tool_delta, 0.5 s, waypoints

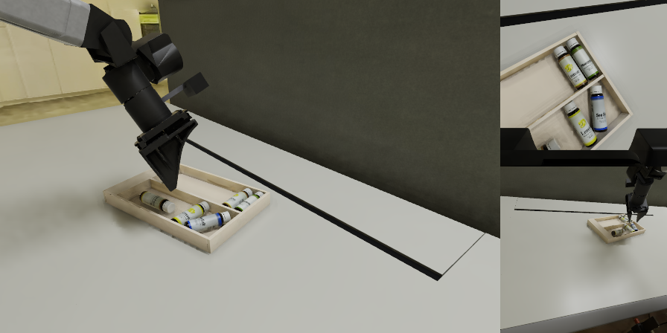R -143 266 503, 52 85 -7, 32 -27 -91, 35. Camera 349, -1 43 90, 100 1 0

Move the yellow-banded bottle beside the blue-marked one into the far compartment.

R511512503518505454501
